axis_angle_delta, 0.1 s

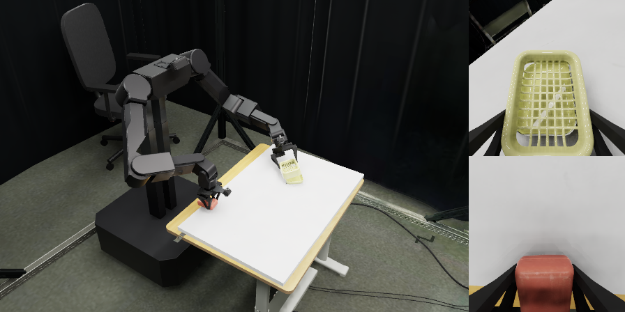R 390 -192 18, 9 0 -100, 5 -100 0, 55. L 545 226 45, 68 -55 -49, -71 -64 -28, 86. Camera 1246 -1299 1225, -46 69 -56, 83 55 0

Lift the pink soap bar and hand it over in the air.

right position: -0.1 -0.4 0.2; rotation: -0.15 0.64 -0.75 0.6; gripper: 4.7
left position: 1.8 -1.1 0.3; rotation: -0.87 -0.06 -0.49 1.1; gripper: 7.6
